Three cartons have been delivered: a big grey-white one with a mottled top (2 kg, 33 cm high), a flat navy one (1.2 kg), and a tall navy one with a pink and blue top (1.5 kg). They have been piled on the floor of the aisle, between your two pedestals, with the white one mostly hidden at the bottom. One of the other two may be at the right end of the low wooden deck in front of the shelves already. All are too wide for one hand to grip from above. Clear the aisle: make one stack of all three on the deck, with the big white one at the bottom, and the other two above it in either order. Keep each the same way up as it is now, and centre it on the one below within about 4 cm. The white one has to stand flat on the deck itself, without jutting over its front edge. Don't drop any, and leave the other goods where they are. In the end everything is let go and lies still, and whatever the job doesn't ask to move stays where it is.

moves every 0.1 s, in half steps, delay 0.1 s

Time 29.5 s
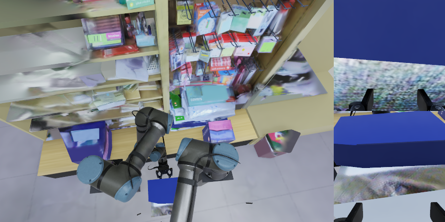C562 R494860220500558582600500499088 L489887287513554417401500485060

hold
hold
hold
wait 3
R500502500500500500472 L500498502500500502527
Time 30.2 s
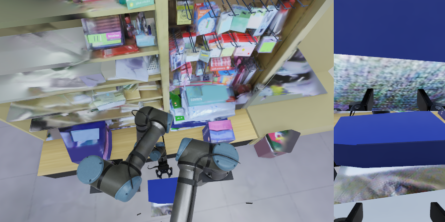C562 R494860220500558582600500499088 L489886288512555417401500485060

R500502502500500500472 L500498502498498504527
R499502506500500500473 L499492506495496511527
R501502512502500500489 L501490508492494517514
R500502516 L500482516489494525500
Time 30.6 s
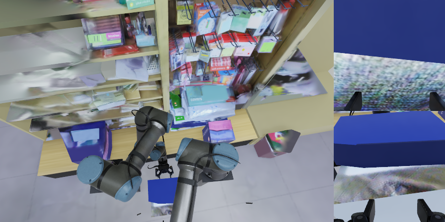C562 R494860221500558582600501499059 L489885288511553416402495483087

R500502520 L502480518487492531500
R498502522 L500476522486492535500
R498502522 L500476522486490537500
R498502522500498498500 L500476522486492535500
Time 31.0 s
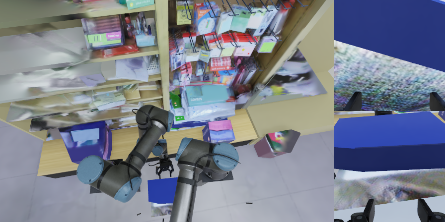C562 R494860224500557582600501499060 L489882291506548412405475480087

R498502522 L502476522484490536500
R498502520 L502476522484490534500
R498502518 L502474522484490536500
R498502520 L502476520486490535500
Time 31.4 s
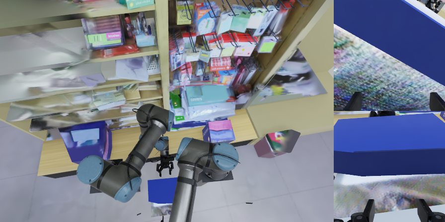C562 R494861228500557582600500500060 L489877295502539408415452478087

R498502520 L502476518486490537500
R498502520 L501476510484490536500
R498502520 L501476508484490536500
R498502522 L502478498484490536500
